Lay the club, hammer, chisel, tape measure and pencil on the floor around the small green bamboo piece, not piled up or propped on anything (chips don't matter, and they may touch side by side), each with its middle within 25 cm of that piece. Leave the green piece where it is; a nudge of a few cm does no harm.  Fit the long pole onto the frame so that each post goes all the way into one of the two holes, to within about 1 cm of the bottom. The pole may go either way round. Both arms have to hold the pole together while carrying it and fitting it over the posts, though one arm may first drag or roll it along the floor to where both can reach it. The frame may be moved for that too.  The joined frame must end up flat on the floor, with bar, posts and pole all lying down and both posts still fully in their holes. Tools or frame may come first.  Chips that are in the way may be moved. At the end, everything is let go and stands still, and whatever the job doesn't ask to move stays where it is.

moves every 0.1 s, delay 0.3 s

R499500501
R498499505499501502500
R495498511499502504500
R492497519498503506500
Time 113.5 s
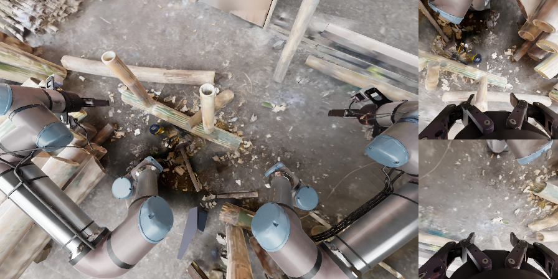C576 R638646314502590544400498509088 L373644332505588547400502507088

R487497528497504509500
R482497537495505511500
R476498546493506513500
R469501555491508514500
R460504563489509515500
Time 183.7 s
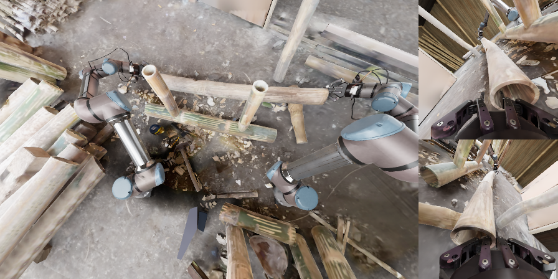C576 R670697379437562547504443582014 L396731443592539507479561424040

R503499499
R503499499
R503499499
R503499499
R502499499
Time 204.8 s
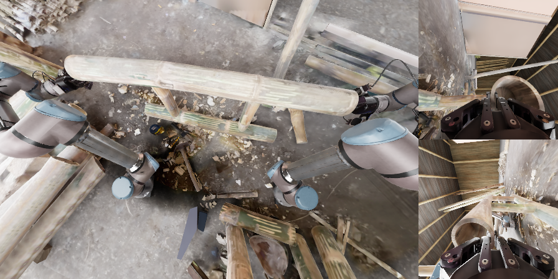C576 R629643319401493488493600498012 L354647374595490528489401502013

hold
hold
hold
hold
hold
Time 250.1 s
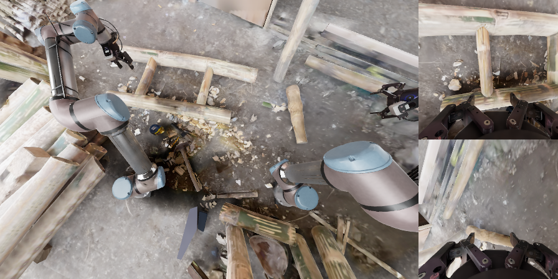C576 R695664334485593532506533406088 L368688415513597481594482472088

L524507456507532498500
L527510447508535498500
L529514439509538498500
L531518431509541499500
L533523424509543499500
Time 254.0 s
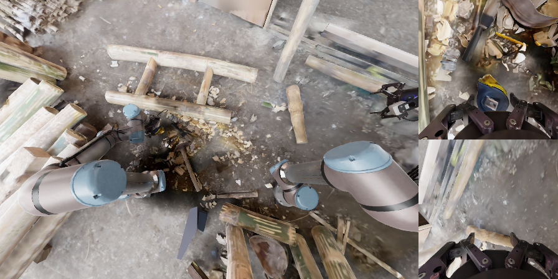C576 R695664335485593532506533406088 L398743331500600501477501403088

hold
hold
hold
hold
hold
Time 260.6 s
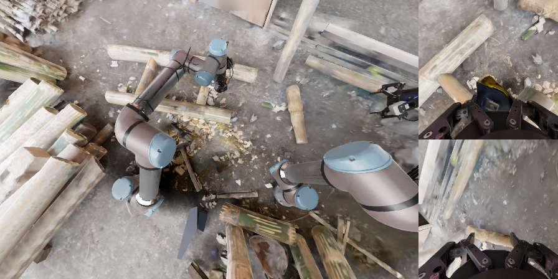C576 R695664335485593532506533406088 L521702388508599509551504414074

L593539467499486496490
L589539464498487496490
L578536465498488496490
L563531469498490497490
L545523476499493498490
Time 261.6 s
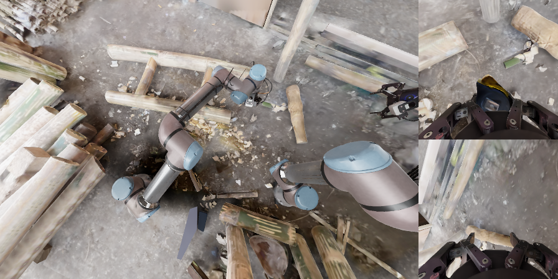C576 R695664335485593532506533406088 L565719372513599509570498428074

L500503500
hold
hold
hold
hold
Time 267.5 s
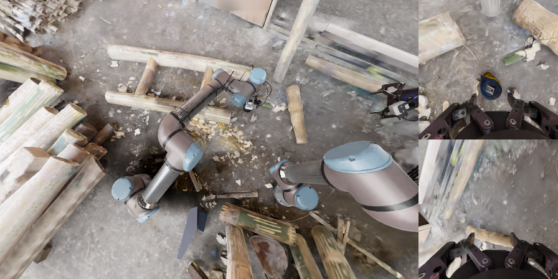C576 R695664335485593532506533406088 L563719369511599508571498429077

L473434480500500500489
L471431478500500500479
L468423476500500500487
L474438480500500499489
L482455486501500499489
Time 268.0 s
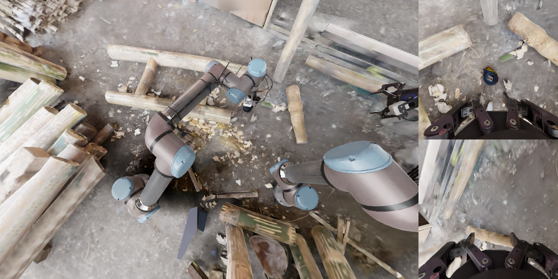C576 R695664335485593532506533406088 L555699363511599508571498429055

L489473491
L495485495
L497492497
L499495499
L499496500
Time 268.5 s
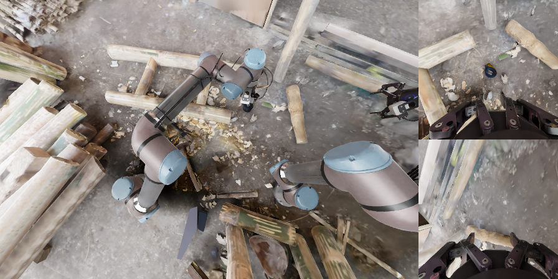C576 R695664335485593532506533406088 L549685359512599508571498429044

L500498500
hold
hold
hold
hold
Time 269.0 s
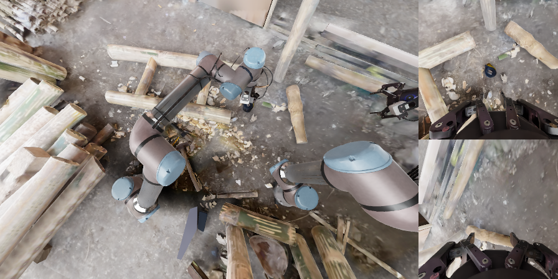C576 R695664335485593532506533406088 L548683358512599509571498429044

L499501500
L494502499499498501500
L487503498498495501500
L477505496498491501500
L466506492498487501500
L455509489497484500500
L445512484497480500500
L435516478496477501500
L427520471496474501500
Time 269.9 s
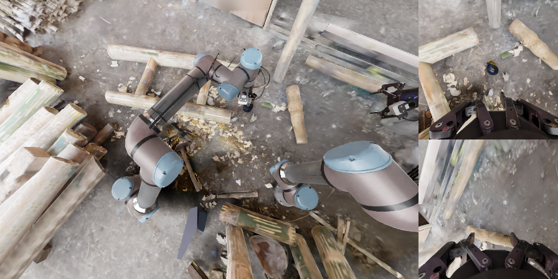C576 R695664335485593532506533406088 L544685358511599508575497434044

L419525464496472501500
L412530457496470501500
L406535449496469501500
L402540441496468501500
L400545433496468502500
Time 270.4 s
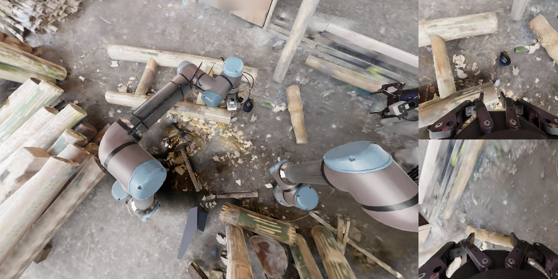C576 R695664335485593532506533406088 L524690351508599507589496454044

L399549427496467502500
L423539442497475502500
L425541438497475501500
L426544435497475501500
L423548428497474501500
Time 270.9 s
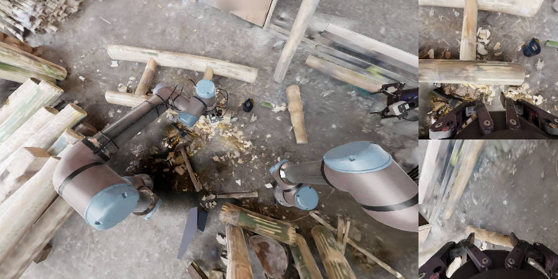C576 R695664335485593532506533406088 L495702334505600504599496485044

L421552423497473502500
L424553422497474502500
L430551424497476502500
L438547430498479502500
L448542439498482501500
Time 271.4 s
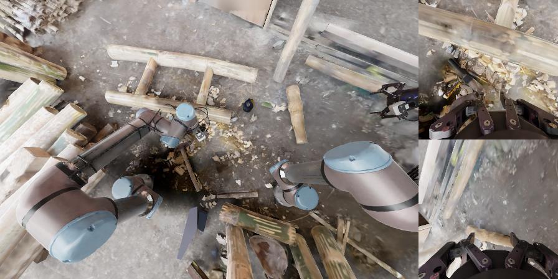C576 R695664335485593532506533406088 L472715314502600502599497512044

L459534450499485501500
L471525463499489501500
L481516476499493501500
L489509486500496500500
L494505493
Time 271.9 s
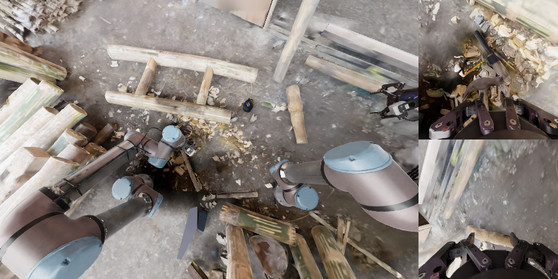C576 R695664335485593532506533406088 L453729293500600500594500533044

L497502497
L499501499
hold
hold
hold
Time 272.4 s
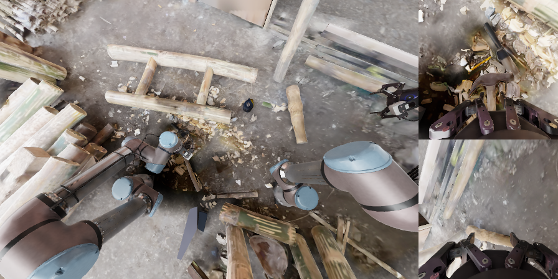C576 R695664335485593532506533406088 L450731290500600500593500536044

hold
L500508502500499500500
L499523505500497500500
L498531505499496500500
L498528505499496501500
L499520503
L499512501
L499506501
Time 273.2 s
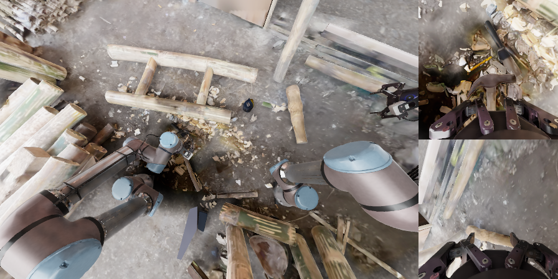C576 R695664335485593532506533406088 L450735291500600500592499538044

L499503500
hold
hold
hold
hold
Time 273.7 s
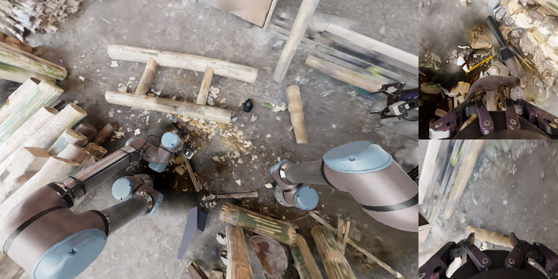C576 R695664335485593532506533406088 L450739291500600500591500540044

L500501500
L501502500
L501503500
L501503500
L500503500
L500503500
L500504500
L500504500
L500504500
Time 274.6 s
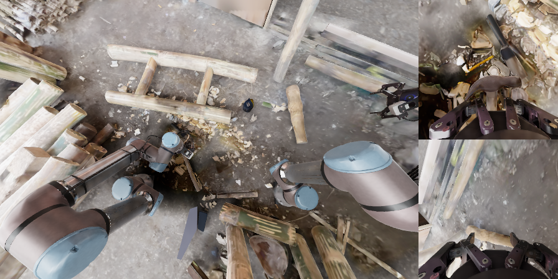C576 R695664335485593532506533406088 L450740291499600500591501540044

L500504500
L500504500
L500503500
L500502500
hold
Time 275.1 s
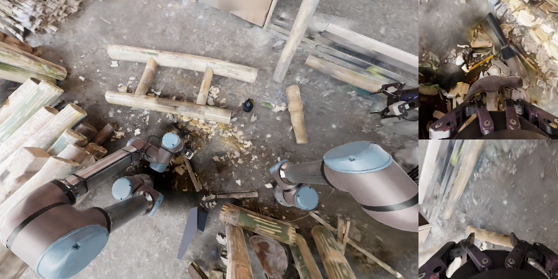C576 R695664335485593532506533406088 L450741291499600500591501540044

hold
hold
hold
L500500500500500499460
L500500500500500499460
L500500500500500499460
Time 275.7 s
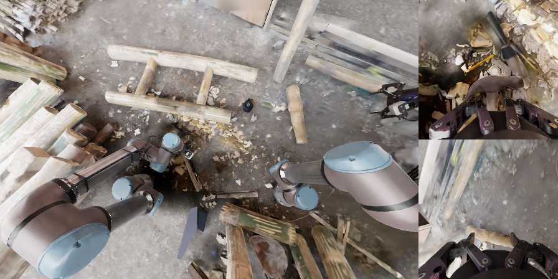C576 R695664335485593532506533406088 L450742291499600500591501540044

hold
L501499501501500500470
L501499501501500500473
L501499501501500500473
L501499500500500500473
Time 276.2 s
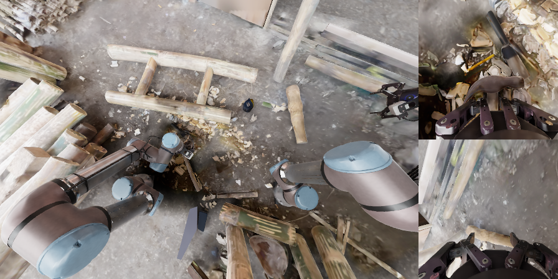C576 R695664335485593532506533406088 L450742291500600500591500540028

L500500500
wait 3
L500494500
L500488500
L500476500
L500466501
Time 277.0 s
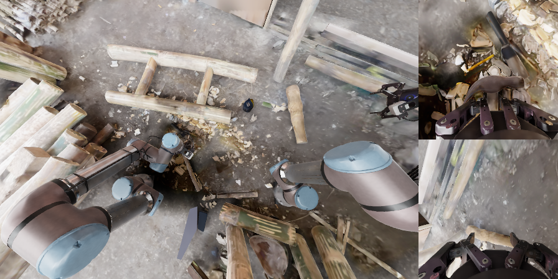C576 R695664335485593532506533406088 L450742291500600500591500540028

L503456502
L505448503
L510440505
L514434506
L517429507
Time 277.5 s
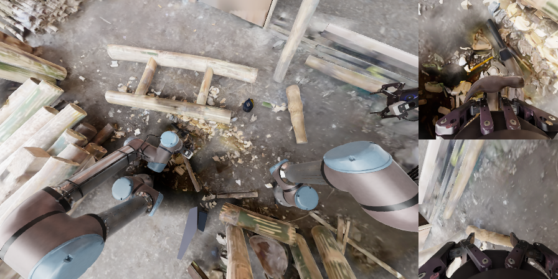C576 R695664335485593532506533406088 L450735291500600500591500540028

L520426508
L521425509
L521424509
L516442507
L511460505
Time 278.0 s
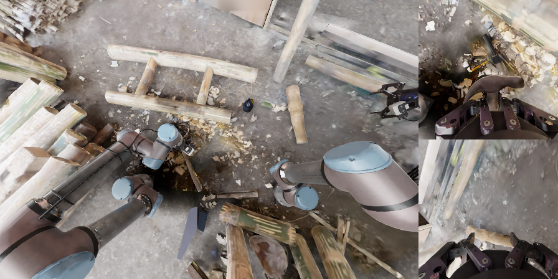C576 R695664335485593532506533406088 L454715293500600500591500540028

L506477502
L503488501
L502494501
L501497500
hold
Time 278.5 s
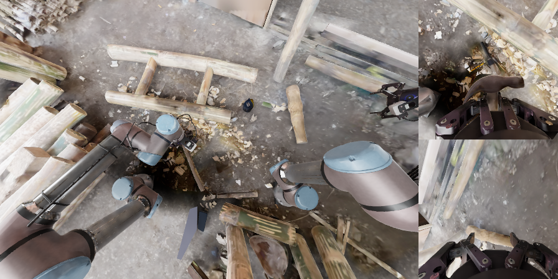C576 R695664335485593532506533406088 L459699295500600500591500540028

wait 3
L502500502
L508496508500498500490
L518490517500495500490
L530483528500490500490
L544477539500486500490
L558473549500482500490
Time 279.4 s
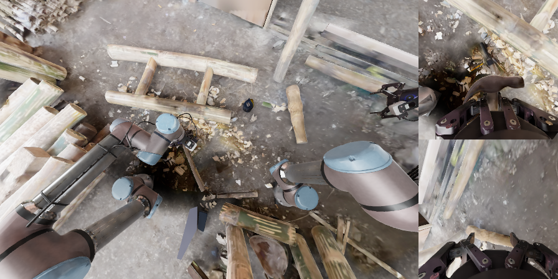C576 R695664335485593532506533406088 L460698296500600500591500541028

L571471557500479500490
L584473563500476501490
L596477566500474501490
L606483567500471501490
L614492565500470500490
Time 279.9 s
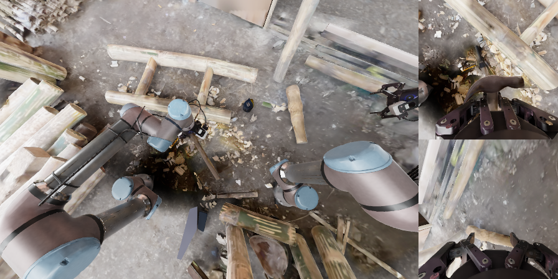C576 R695664335485593532506533406088 L476690310501600500583500556028

L589497548500477500490
L592505544500476500490
L595512540500475500490
L604520538500473500490
L609528534500471500490
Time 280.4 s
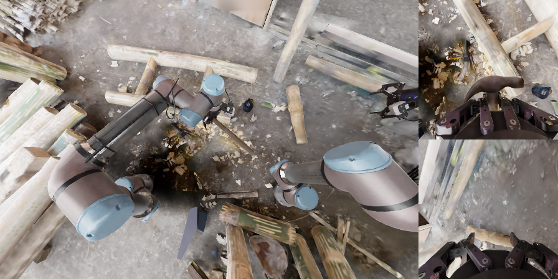C576 R695664335485593532506533406088 L504685326500600500566500575028

L609536528500471500490
L603541521500473501490
L594544513500475501490
L582544507500477501490
L569541503500480500490
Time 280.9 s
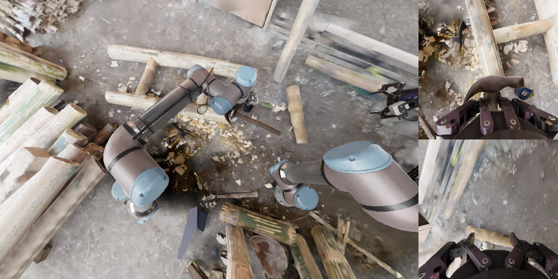C576 R695664335485593532506533406088 L537692338500600500540500592028

L554536500500484500490
L539527499500488500490
L524519499499493500490
L514512499499496500490
L507507499
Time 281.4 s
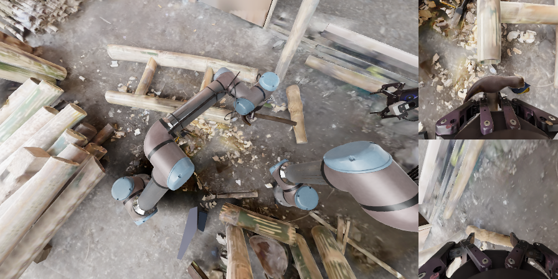C576 R695664335485593532506533406088 L559703340500600500520500598028

L503504499
L501503500
L501503500
L500502500
hold
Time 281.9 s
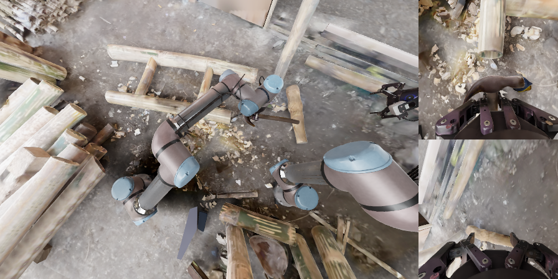C576 R695664335485593532506533406088 L563705339500600500516500599028

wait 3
L501519501
L503560502
L501601501
L499611500
L498590498
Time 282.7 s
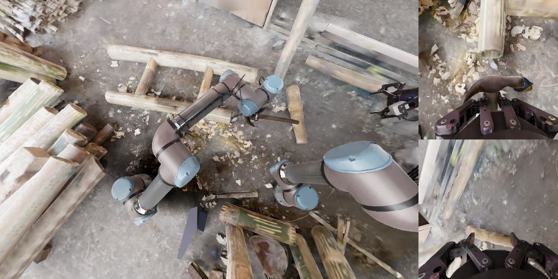C576 R695664335485593532506533406088 L563708339500600500516500599028

L497560498
L498533498
L499516499
L499508500
L500503500
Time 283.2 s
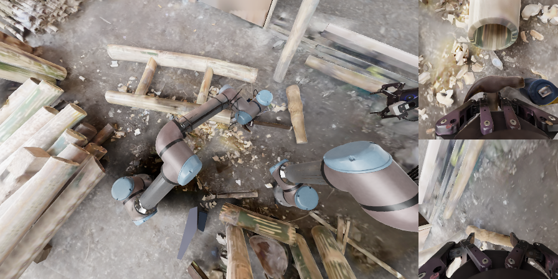C576 R695664335485593532506533406088 L563734339500600500516500599028

hold
L500498500
L500497500
L500497500
L500498500
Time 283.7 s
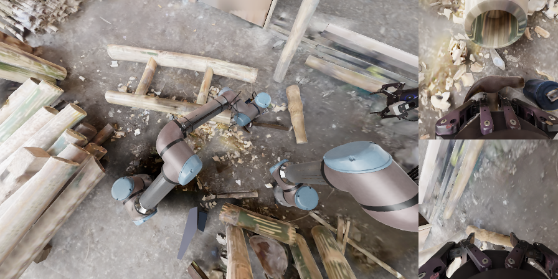C576 R695664335485593532506533406088 L563737339500600499516501599028

L500499501
L501500501
L501502501
L500503501
L500504500
L500505500
L500506500
L500507500
L500507500
L500507500
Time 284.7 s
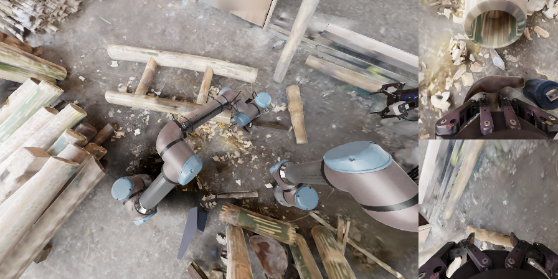C576 R695664335485593532506533406088 L563737339500600500516500599028

L499507500
L499507500
L499507500
L499507500
L499507500
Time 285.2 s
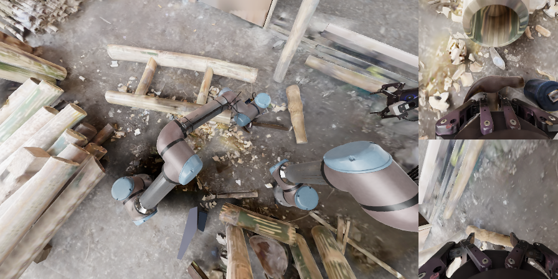C576 R695664335485593532506533406088 L563738339500600500516500599028

L500507500
L500507500
L500507500
L499507500
L499507500
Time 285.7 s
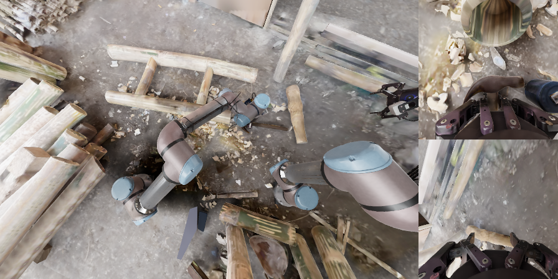C576 R695664335485593532506533406088 L563739339500600500516500599028

L499507499
L499507500
L499507500
L500507500
L500507500
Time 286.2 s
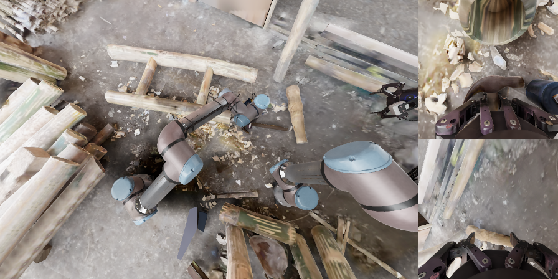C576 R695664335485593532506533406088 L563741339500600500516500599028

L499507500
L499507500
L499507499
L499507499
L499506500
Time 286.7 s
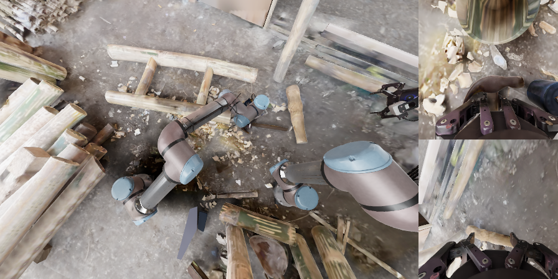C576 R695664335485593532506533406088 L563742339500600500516500599028

L500500500
hold
hold
hold
hold
hold
